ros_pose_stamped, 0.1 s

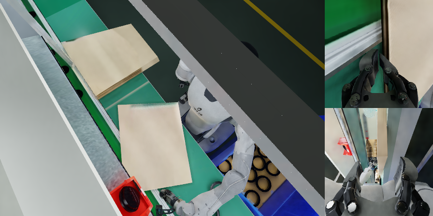R 67 -170 21, 100 -2 1, 1 1 -100, 71. L 581 231 17, 25 -71 -65, -42 -69 60, 0. Camera 462 89 1239, -19 -24 -95, -78 63 0
right_pose: {position: {x: 0.0672, y: -0.1704, z: 0.0207}, orientation: {x: -0.490, y: 0.505, z: -0.505, w: 0.500}}
right_gripper: {position: 0.0707}
left_pose: {position: {x: 0.5812, y: 0.2306, z: 0.0167}, orientation: {x: 0.897, y: -0.150, z: 0.199, w: 0.365}}
left_gripper: {position: 0.0000}

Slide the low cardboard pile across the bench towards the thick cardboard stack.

right_pose: {position: {x: 0.0672, y: -0.1705, z: 0.0208}, orientation: {x: -0.490, y: 0.505, z: -0.505, w: 0.500}}
right_gripper: {position: 0.0700}
left_pose: {position: {x: 0.5712, y: 0.2241, z: 0.0150}, orientation: {x: 0.898, y: -0.152, z: 0.195, w: 0.363}}
